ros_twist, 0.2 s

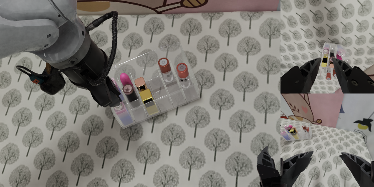R 363 -304 132, 79 20 -58, 27 -96 2, 79. L 457 8 118, 2 -15 -99, 83 56 -7, 30. Camera 170 -217 713, 42 26 -87, 14 -97 -21

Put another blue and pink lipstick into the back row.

right_twist: {linear: {x: 0.000, y: 0.000, z: 0.000}, angular: {x: 0.00, y: 0.00, z: 0.00}}
right_gripper: {position: 0.079}
left_twist: {linear: {x: -0.034, y: 0.005, z: -0.006}, angular: {x: -0.05, y: 0.04, z: -0.35}}
left_gripper: {position: 0.030}
